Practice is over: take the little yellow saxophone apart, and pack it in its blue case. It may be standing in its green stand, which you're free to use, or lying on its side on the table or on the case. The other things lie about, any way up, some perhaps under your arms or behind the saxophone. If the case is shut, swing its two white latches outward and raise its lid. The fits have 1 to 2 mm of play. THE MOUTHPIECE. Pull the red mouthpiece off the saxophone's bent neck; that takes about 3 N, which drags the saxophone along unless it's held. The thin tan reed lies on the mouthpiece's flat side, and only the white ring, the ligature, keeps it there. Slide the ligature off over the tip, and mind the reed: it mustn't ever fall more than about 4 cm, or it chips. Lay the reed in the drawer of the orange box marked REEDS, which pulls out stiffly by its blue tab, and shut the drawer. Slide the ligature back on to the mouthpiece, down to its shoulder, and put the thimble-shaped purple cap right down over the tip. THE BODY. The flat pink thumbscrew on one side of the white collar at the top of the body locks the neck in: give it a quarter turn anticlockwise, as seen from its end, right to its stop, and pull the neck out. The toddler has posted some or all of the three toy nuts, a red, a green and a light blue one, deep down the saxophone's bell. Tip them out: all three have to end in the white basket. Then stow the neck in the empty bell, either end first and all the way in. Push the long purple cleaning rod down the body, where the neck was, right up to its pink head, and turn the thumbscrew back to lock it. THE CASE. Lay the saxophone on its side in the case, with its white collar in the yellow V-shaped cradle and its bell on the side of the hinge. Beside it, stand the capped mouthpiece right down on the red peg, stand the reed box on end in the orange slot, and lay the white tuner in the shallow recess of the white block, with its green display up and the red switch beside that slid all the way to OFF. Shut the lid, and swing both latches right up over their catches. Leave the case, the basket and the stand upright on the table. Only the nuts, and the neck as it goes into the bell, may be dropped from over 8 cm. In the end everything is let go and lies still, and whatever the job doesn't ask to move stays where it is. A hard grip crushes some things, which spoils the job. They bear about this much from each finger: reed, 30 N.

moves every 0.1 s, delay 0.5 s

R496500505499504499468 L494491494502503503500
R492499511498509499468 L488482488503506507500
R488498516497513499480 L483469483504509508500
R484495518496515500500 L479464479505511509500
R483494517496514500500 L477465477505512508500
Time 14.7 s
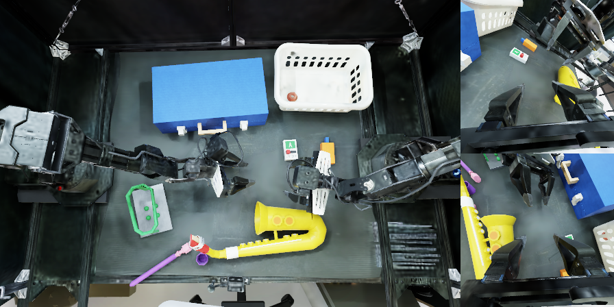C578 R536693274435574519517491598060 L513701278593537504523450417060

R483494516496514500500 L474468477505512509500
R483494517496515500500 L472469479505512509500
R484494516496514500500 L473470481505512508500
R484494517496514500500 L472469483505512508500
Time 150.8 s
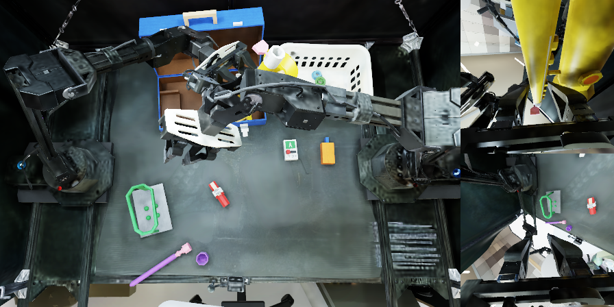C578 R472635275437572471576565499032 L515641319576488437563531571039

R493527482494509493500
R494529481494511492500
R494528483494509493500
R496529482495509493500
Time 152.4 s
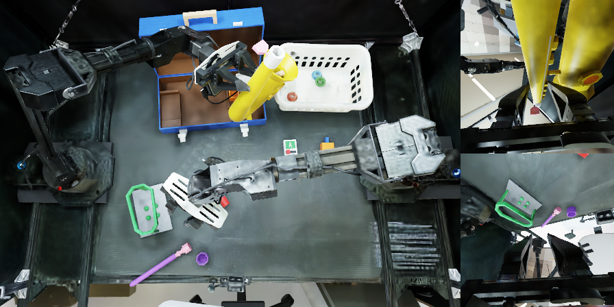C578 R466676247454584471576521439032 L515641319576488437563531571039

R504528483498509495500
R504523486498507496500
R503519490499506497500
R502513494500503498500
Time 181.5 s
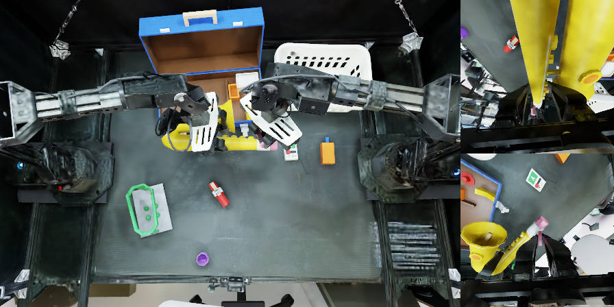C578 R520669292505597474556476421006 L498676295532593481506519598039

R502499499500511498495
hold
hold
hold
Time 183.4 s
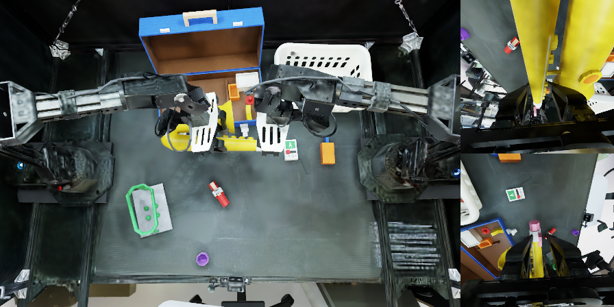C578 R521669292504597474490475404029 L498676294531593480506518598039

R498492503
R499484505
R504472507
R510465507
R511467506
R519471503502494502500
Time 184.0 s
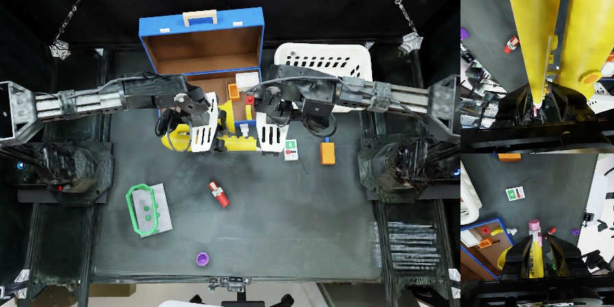C578 R521669292504597474490475404029 L498676295531593481506518598039

R528476499503488502500
R532480497504483501500 L498501512502499500490
R532487496504480500500 L496503524504499501490
R529493495504481499500 L493506536507498502490
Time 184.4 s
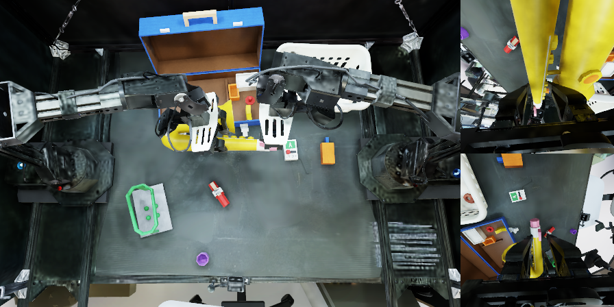C578 R522663294505596474490475404029 L498676295532593481506518598039

R525495494504482499500 L492507540508497502490
R521496495503485499500 L493507536507498502490
R521497495503485500500 L494510536507498503490
R522498496504484499500 L493513537508498503490
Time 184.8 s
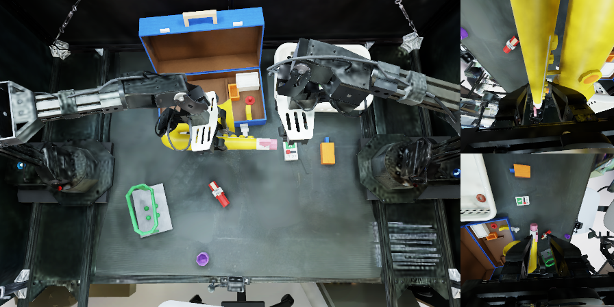C578 R531653295506597478505478403029 L498677296532593482505518598039

R519498495503485499500 L495513533507498503490
R520498496504484499500 L495516532508498503490
R524499496504481499500 L495520532508498504490
R526501496505478499500 L495525527508498504490
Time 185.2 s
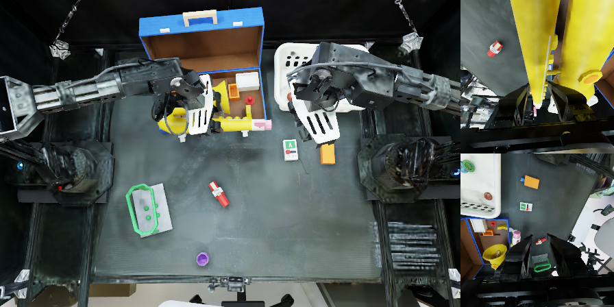C578 R539651294510598484525482405029 L494678309531595490501510600039

R526503497505478499500 L496527521507498504490
R522510498505478499500 L497521511505499504490
R517515499505478499500 L498513503502500503490
R510523500505478499500 L499509500
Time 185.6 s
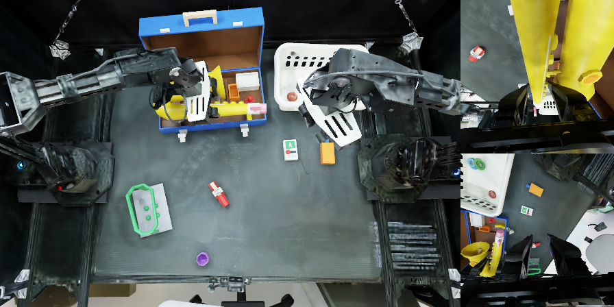C578 R546649293511599490543486411029 L492681321529596500497501600039

R505528500505478499500 L499508499
R499533502506478500500 L500508499
R496535502506478500500 L500508499
R493537502506478499500 L500505499
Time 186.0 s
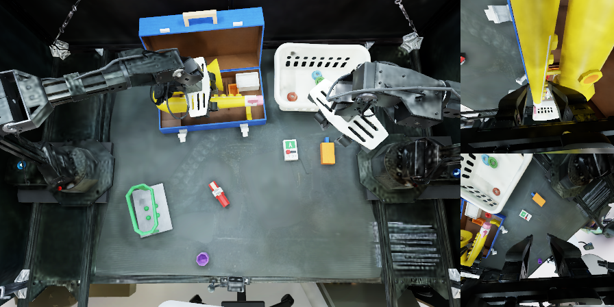C578 R555650293512599499565491425029 L491686327526596507495494600039

R491538502506478499500 L500502499
R489540502505478499500 L500502499
R488541502505477499500
R488541502506477499500
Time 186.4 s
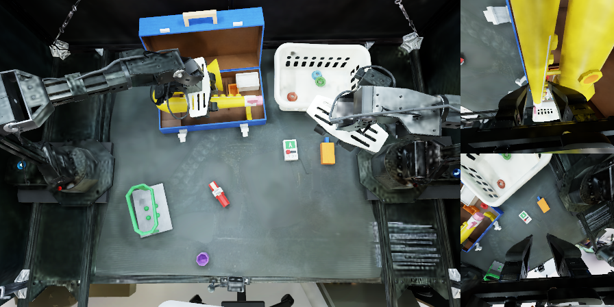C578 R556660293511599508583495444029 L491687328525596507495494600039

R488541503506477499500
R488540502505477499500
R488540503505478499500
R490537503504486499500
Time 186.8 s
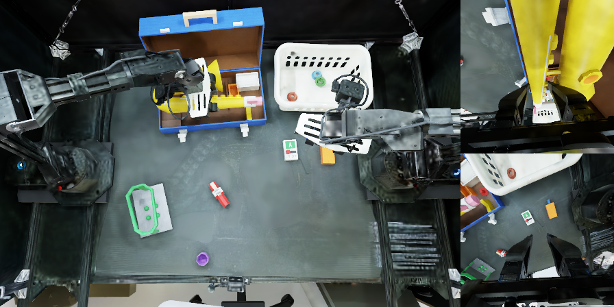C578 R553672294507598516595499468029 L490688328525597507495494600039

R492533502503493499500
R494528501501496499500
R496524501
R498516501
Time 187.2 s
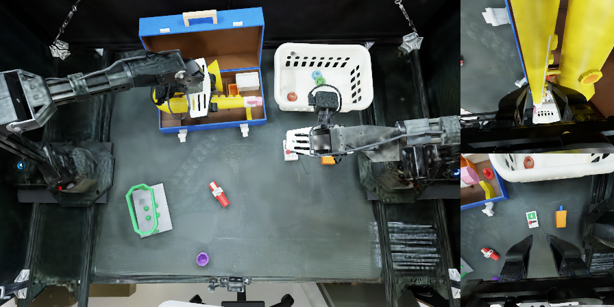C578 R549685295501597523600500494029 L490688328524597507495494600039

R499513501
R500512502
R501513503
R500512503
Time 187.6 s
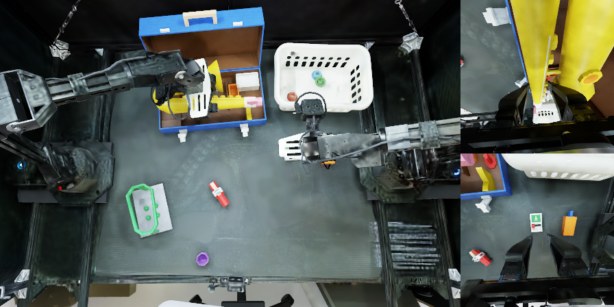C578 R546695295499597525600500503029 L491688328524597507495494600039

R500512503
R501512503
R501511503
R502508503
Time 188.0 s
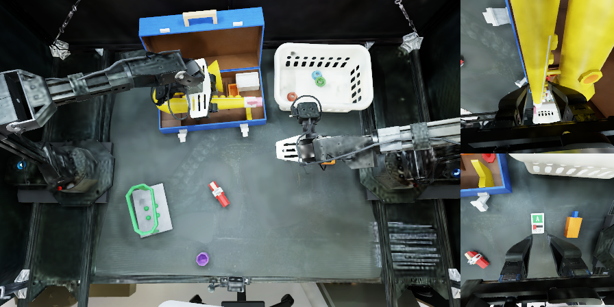C578 R545699295499597524600500504029 L491688328524597507495494600039

R502506503
R503504502
R502503502
R503503501
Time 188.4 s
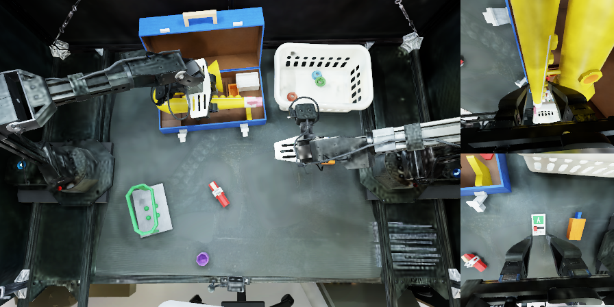C578 R545702296499597525600500504029 L491688328524597507495494600039

R502503501
R502503501
R501502500
hold
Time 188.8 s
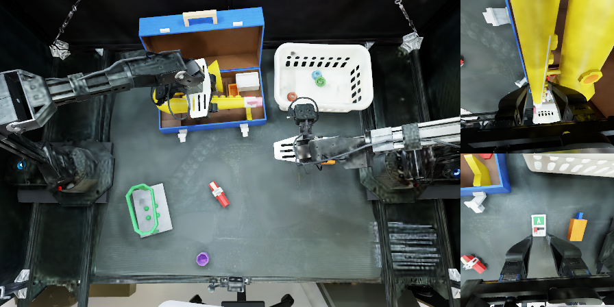C578 R545703296499597525600500504029 L491688328524597507495494600039

hold
hold
hold
L501505500
L502509499
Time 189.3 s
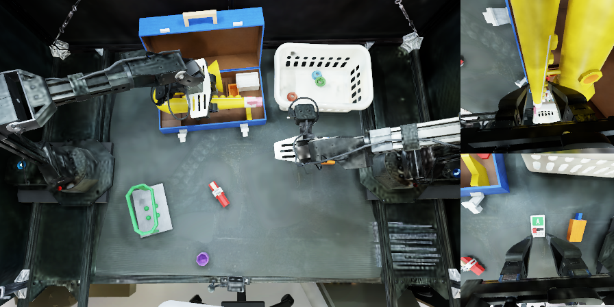C578 R545704296500597525600499504029 L491688328524597507495494600039

L503517498
L502524496
L501527496
L499526497
L498519498
L498517498
L498515498
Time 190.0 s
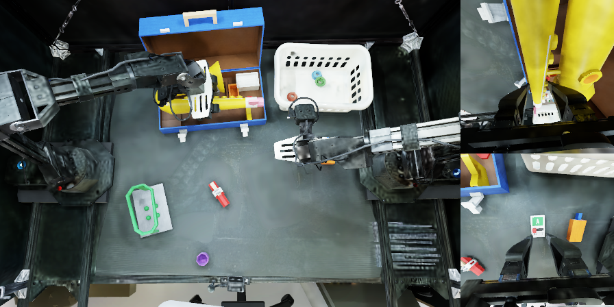C578 R545704296500597525600499504029 L492690328525596508495493600039

L498514498
L498513498
L498510498
L497510498
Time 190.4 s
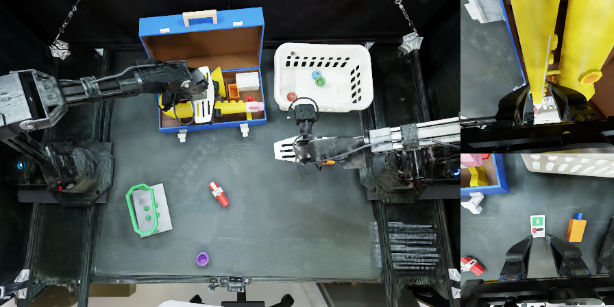C578 R545704296500597525600499504029 L492698327525596508495493600039

L497511497
L497512497
L497509498
L497507499
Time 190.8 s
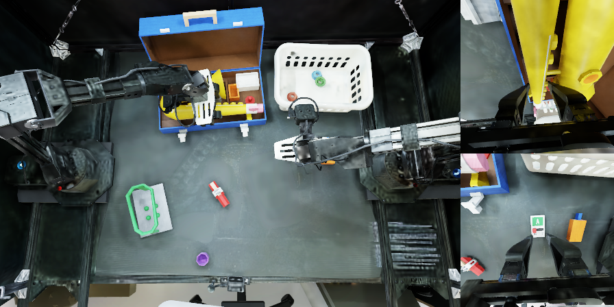C578 R545704296500597525600499504029 L492701328525596508495493600039

L496506499
L496506499
L497505500
L496505499
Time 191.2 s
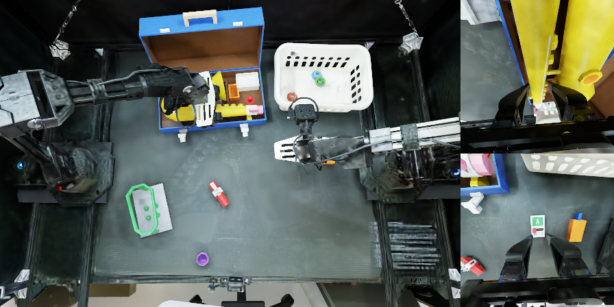C578 R545704296500597525600499504029 L492703327525596508495493600039

L497503500
L497503500
L498502500
L498502500
L498502501
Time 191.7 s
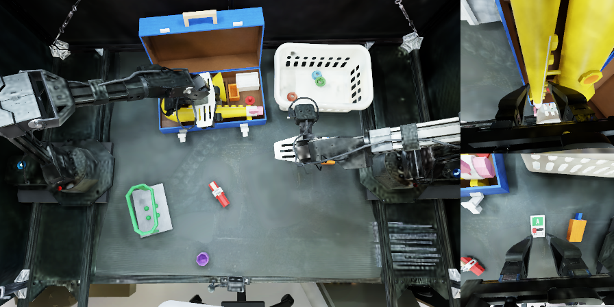C578 R545704296500597525600499504029 L492704327525596508495493600039

L498502500
L498502500
L499501501
L498502500
L498502500
L498502500
L499501500
L499501501
R499510502501500499523 L499501501
R499517504501499498523 L499501501
R498520504501499497513 L499501500
R499516503 L499501501
R500512504 L499501500
R500511504
R501510505 L499501500
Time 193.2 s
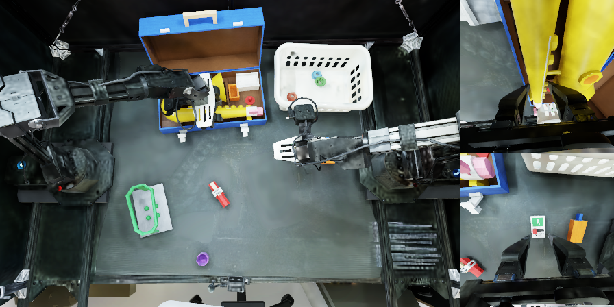C578 R545705297500597526600499504045 L492704327525596508495493600039

R501509504
R501508504 L499501500
R502509504
R502508504
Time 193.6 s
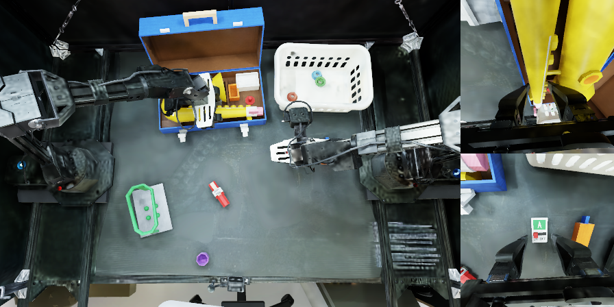C578 R544711297502596526600497506052 L492704327525596508495493600039

R502505503 L499501500
R502502503
R501501502
R501501502
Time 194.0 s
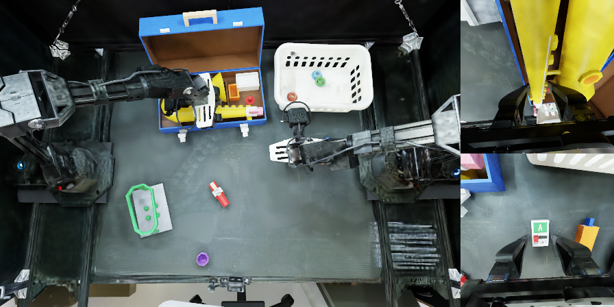C578 R544713298502596526600497506052 L492704327525596508495493600039

hold
hold
hold
hold
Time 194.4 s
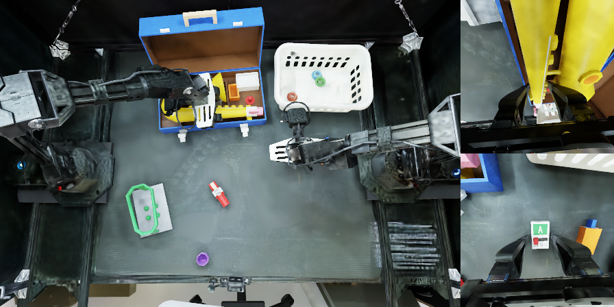C578 R544715299502596526600497506052 L492704327525596508495493600039

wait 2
R500500500500500500460
R500500500500500500460
R500500500500500500461
R500500500500500500464
R500500500500500500464
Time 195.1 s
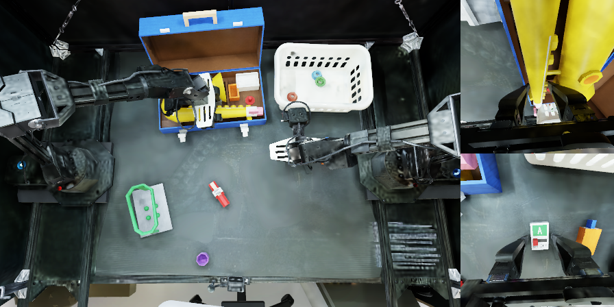C578 R545715299502596526600496505052 L492704327525596508495493600039

R500500500500500500464
hold
hold
hold
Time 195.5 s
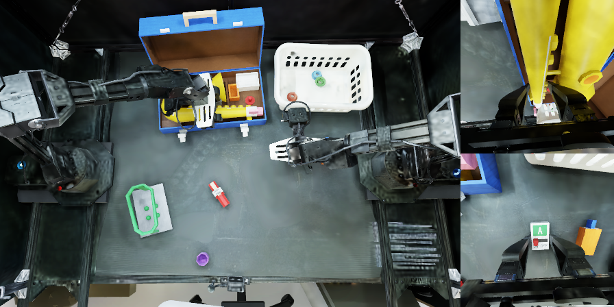C578 R545715299502596526600496505037 L492704327525596508495493600039

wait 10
L499501500499500500514
L499501501499500500509
L501498501499499499505
L505494499
L505495498
L505496499
L504495500
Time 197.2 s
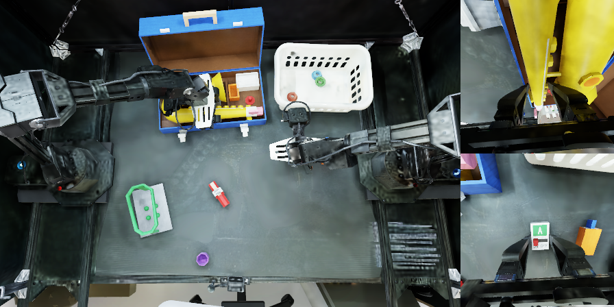C578 R545715299502596526600496505037 L492705326524597507496494600041

L503496500
L503496500
L503496500
L503487500
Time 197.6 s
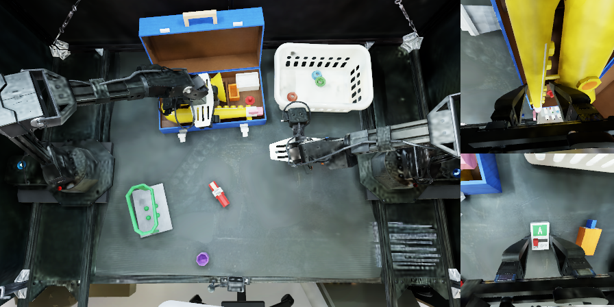C578 R545715299502596526600496505037 L491706327523597506495495600047

L502479500
L501468499
L501461499
L494458497
L488458495
L484460494
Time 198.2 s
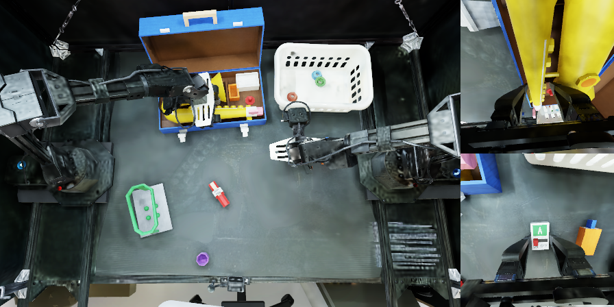C578 R545715299502596526600496505037 L491704327524597506495495600047

R500494500 L478466492
R500489500 L472471490
R499484500 L466477488
R497486499 L474488491
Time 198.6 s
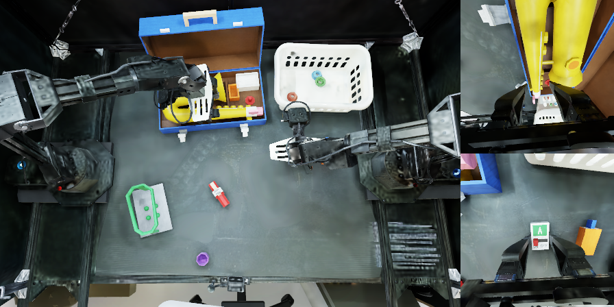C578 R545715299502596526600496505037 L491694327524597506495495600047

R494477500 L472491491
R492468501 L467491489
R491460502 L461489487
R493471501 L472494492
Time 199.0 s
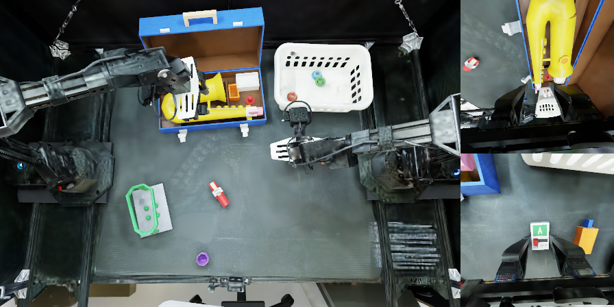C578 R546714299504596527600495505037 L484679323526596507496494600047

R492468503500503502490 L485501496
R490462504500505503490 L493507500
R489459505500506503490 L496507501
R489458506500512503490 L496507501
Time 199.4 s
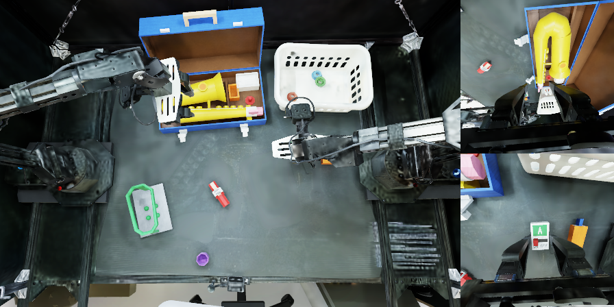C578 R546707300504596527600494505037 L474673319527596507496494600047

R489457507500517503490 L496507501
R487456510500521503490 L497506501
R486456512500521503490 L498504502
R484461516500521503490 L499503501
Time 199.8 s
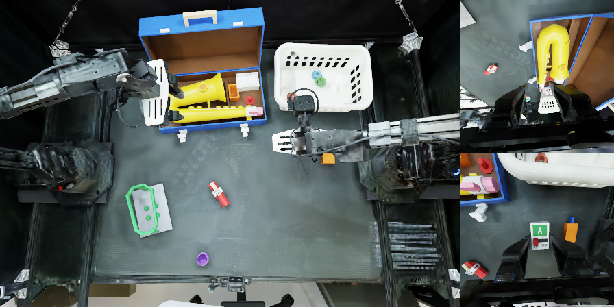C578 R545697301505596527600495500037 L470671317527596507496494600047

R482466519500521502490 L499503501
R478472524500522502490 L500502501
R477476527500522502490
R475482531500522503490
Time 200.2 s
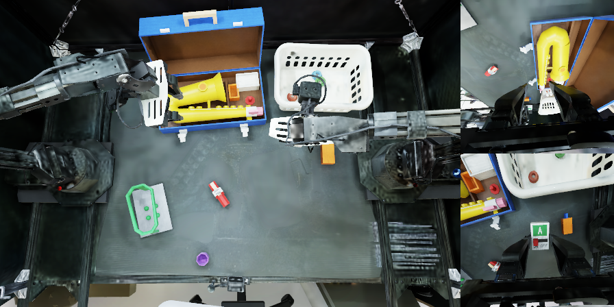C578 R542684304509596525598496480037 L469671317526596507496494600047

R473486533501522503490
R472492534501521502490
R472494534501521503490
R474500533500521503490
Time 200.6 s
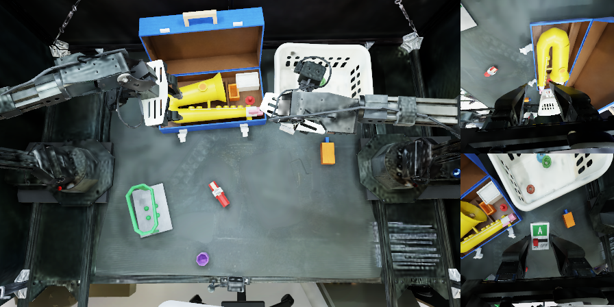C578 R537675311515596522589496454037 L469672317525597506495495600047

R474503531500521503490
R477508528500521503490
R479512525501522503490
R482518521501522503490
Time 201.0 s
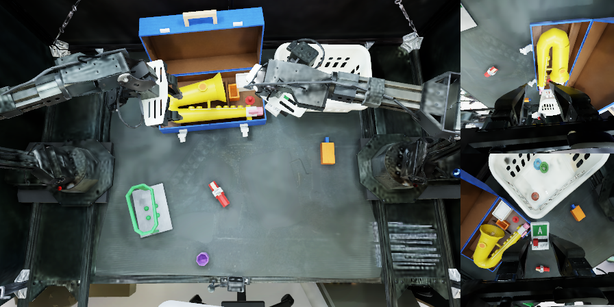C578 R529673322520596518573497432037 L469672317525597506495495600047

R484522518501521503490
R486525514501521503490
R488527513501521503490
R489528516501519503490
